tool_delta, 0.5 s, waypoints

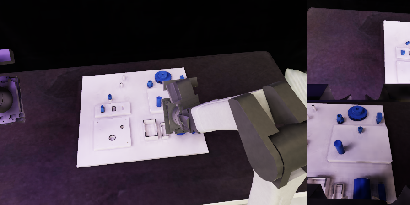R 68 704 546, -9 72 69, 99 -1 14, 46. L -339 540 443, -14 77 62, 98 0 21, 25. Camera 731, -1 73 68, 100 1 0

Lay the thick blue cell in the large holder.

R509504503501503501499 L500500500500500500499
